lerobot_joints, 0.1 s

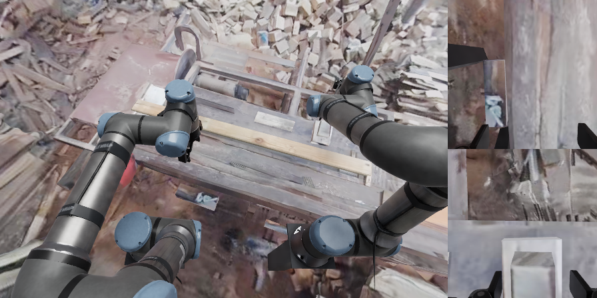R joints -89 -100 -116 -47 88 19, 522 -440 93, 11 -4 -99, -32 -95 0, 70. L joints -94 -64 -127 -80 89 -76, 287 147 205, 0 -2 -100, 95 -32 1, 88. Camera -153 40 991, 50 -1 -87, 1 -100 2
{"right_j1.pos": -89.0, "right_j2.pos": -99.8, "right_j3.pos": -116.4, "right_j4.pos": -47.3, "right_j5.pos": 87.5, "right_j6.pos": 19.3, "right_grip.pos": 80, "left_j1.pos": -94.5, "left_j2.pos": -64.0, "left_j3.pos": -126.6, "left_j4.pos": -79.6, "left_j5.pos": 89.2, "left_j6.pos": -75.8, "left_grip.pos": 100}

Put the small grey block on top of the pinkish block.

{"right_j1.pos": -91.2, "right_j2.pos": -94.0, "right_j3.pos": -108.7, "right_j4.pos": -63.5, "right_j5.pos": 88.8, "right_j6.pos": 17.2, "right_grip.pos": 80, "left_j1.pos": -94.5, "left_j2.pos": -64.0, "left_j3.pos": -126.6, "left_j4.pos": -79.6, "left_j5.pos": 89.2, "left_j6.pos": -75.8, "left_grip.pos": 100}
